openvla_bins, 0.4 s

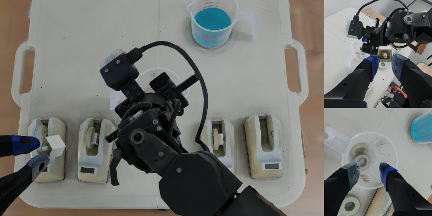R -15 -25 656, -1 -32 95, 80 -57 -19, 25. L -134 47 427, 80 -37 48, 57 71 -41, 17. Camera 733, -3 -29 -96

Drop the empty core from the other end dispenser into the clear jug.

129 125 98 124 124 119 71 128 128 128 128 128 128 0
